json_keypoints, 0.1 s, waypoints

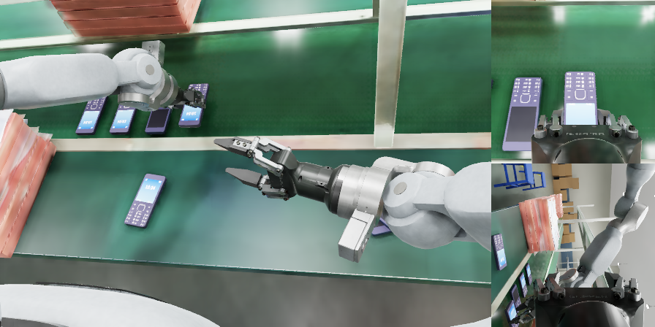R 360 -1 302, 28 96 1, 4 -2 100, 74. L 685 208 36, 47 -1 -88, -1 -100 0, 54. Camera -2 -214 863, 51 26 -82, 14 -97 -22
{"right": {"points": [326.2, -116.1, 300.4, 357.7, 0.3, 254.8, 361.4, -1.9, 348.8]}, "left": {"points": [628.4, 208.4, 141.5, 684.7, 170.7, 35.7, 685.1, 244.7, 35.5]}}

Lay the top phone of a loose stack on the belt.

{"right": {"points": [325.3, -116.6, 301.1, 357.2, -1.1, 253.5, 361.4, -2.0, 348.0]}, "left": {"points": [628.4, 208.6, 127.7, 684.9, 177.0, 22.0, 685.1, 239.1, 21.7]}}
